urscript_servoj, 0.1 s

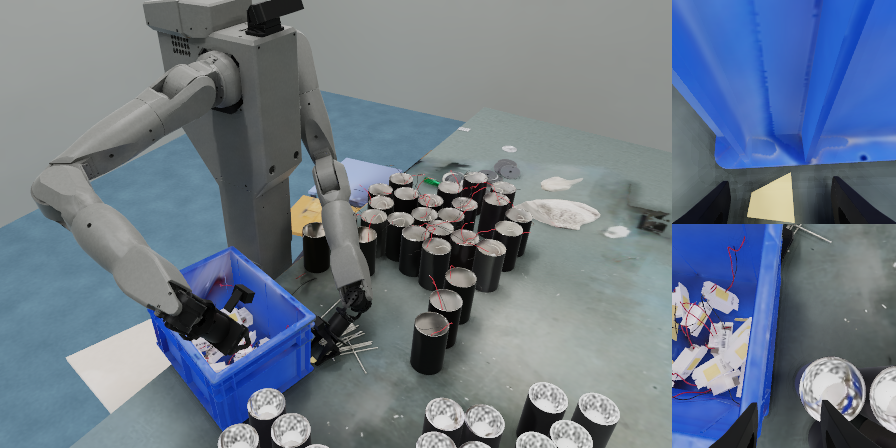R joints 13 -77 -2 83 -22 7 80, 454 -561 330, 6 57 -82, 99 -12 -1, 35. L joints 27 -6 -55 -41 -11 -8 54, 440 -287 17, -24 -77 -58, -96 29 1, 55. Camera 1096 -1131 1212, -46 68 -56, 83 56 0
servoj([0.2309, -1.3407, -0.0381, 1.4562, -0.3910, 0.1208, 1.3944]) # right
rq_move(157) # right
servoj([0.4689, -0.1006, -0.9546, -0.7095, -0.1961, -0.1356, 0.9448]) # left
rq_move(98) # left

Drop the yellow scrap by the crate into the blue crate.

rq_move(154) # right
servoj([0.4894, -0.1084, -0.9833, -0.6747, -0.1714, -0.1539, 0.9255]) # left
